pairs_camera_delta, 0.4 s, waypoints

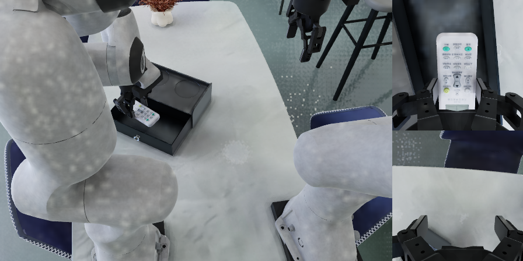R 246 -203 766, 1 59 81, 18 79 -58, 85. L -177 -69 957, 0 59 81, -60 65 -47, 47. Camera 816, 0 -59 -81

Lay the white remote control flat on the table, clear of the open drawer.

L: position x=+0 y=-10 z=-15 rotation rx=+0.1 ry=-0.1 rz=+0.2 grip=-40
